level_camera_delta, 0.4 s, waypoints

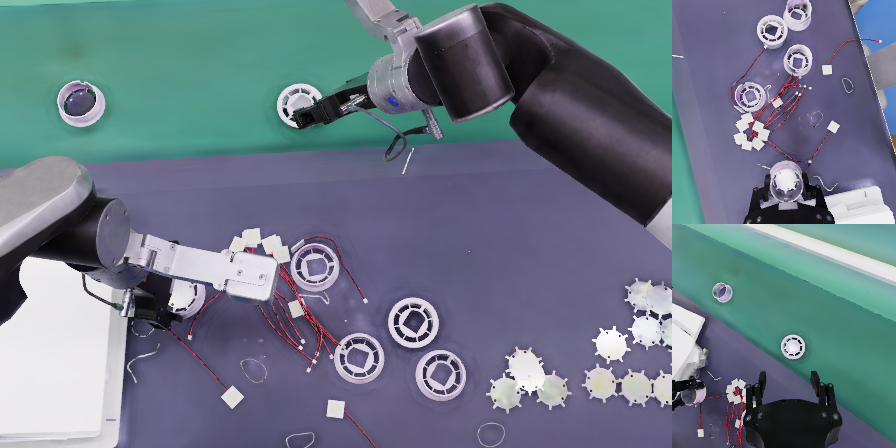R -6 857 364, -44 86 25, 78 23 58, 68. L -178 920 162, 18 98 -4, -18 -1 -98, 50. Camera 976, 0 97 25, 100 0 0

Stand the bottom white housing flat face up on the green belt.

R517489482496503519501 L517458509503501484489
